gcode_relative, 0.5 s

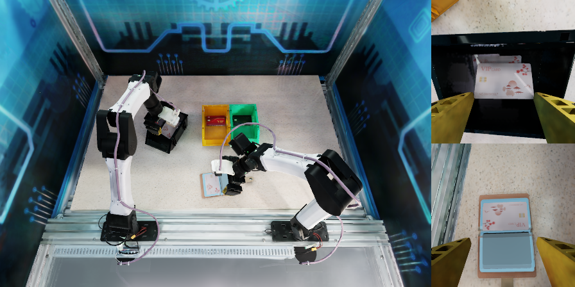R 186 -34 49, -8 55 -83, 99 11 -2, 90. L 433 217 70, -1 -19 -98, -90 42 -7, 84. Camera -172 2 942, 50 0 -87, 0 -100 1

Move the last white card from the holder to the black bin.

T1 G91 G1 X0.4 Y-0.4 Z0.0 A-0.1 B0.1 C-0.2 S90.8
T2 G91 G1 X0.2 Y-0.2 Z1.0 A-0.1 B-0.1 C-0.1 S93.0
